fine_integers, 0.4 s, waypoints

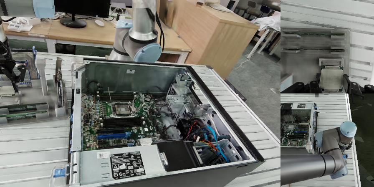R 265 -431 58, 0 0 -100, 12 -99 0, 44. Camera 763 -214 491, -70 34 -63, 25 94 23
26530,-43146,5846,31338,1938,34,4423

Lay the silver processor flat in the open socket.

27248,-39584,17717,31118,4113,41,447
